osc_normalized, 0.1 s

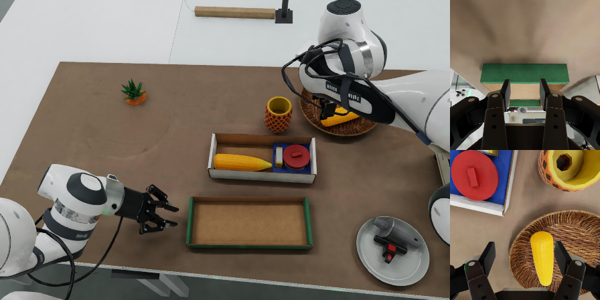R 642 -155 150, -1 -4 -100, 97 22 -2, 76. L 309 248 57, 5 -72 -69, 100 7 0, 40. Camera -4 16 949, 52 10 -85, 10 -99 -6

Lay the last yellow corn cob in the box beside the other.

[0.040, -0.062, -0.030, 0.005, -0.003, 0.016, -0.74, 0.000, 0.000, 0.000, 0.000, 0.000, 0.000, 0.09]
